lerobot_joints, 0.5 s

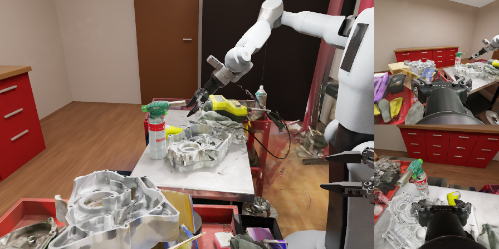R joints -144 -57 88 101 132 -7 46, 631 -108 153, 67 9 -73, 15 -99 2, 101. L joints 103 -71 -106 -116 -25 31 79, 298 465 263, 89 -37 -27, -38 -93 2, 102. Camera 492 908 531, 12 -91 -39, -99 -13 0
{"right_j1.pos": -143.9, "right_j2.pos": -56.7, "right_j3.pos": 87.6, "right_j4.pos": 100.5, "right_j5.pos": 131.5, "right_j6.pos": -7.4, "right_j7.pos": 46.2, "right_grip.pos": 99, "left_j1.pos": 102.6, "left_j2.pos": -71.2, "left_j3.pos": -106.1, "left_j4.pos": -115.6, "left_j5.pos": -25.4, "left_j6.pos": 31.4, "left_j7.pos": 79.0, "left_grip.pos": 100}

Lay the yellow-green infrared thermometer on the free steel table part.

{"right_j1.pos": -143.2, "right_j2.pos": -54.9, "right_j3.pos": 84.4, "right_j4.pos": 80.1, "right_j5.pos": 129.1, "right_j6.pos": -33.7, "right_j7.pos": 23.8, "right_grip.pos": 100, "left_j1.pos": 102.6, "left_j2.pos": -71.2, "left_j3.pos": -106.1, "left_j4.pos": -115.6, "left_j5.pos": -25.4, "left_j6.pos": 31.4, "left_j7.pos": 79.0, "left_grip.pos": 100}
